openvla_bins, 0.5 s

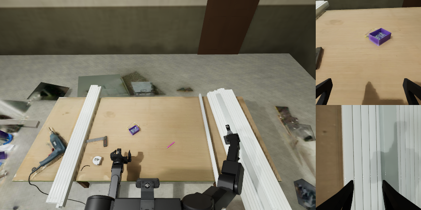R 569 269 1267, 36 23 91, 92 -28 -29, 40. L -265 350 1225, 1 -46 89, 100 2 0, 99. Camera 1250, -1 -66 -75

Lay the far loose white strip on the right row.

75 128 137 128 98 159 106 128 128 128 128 128 128 253
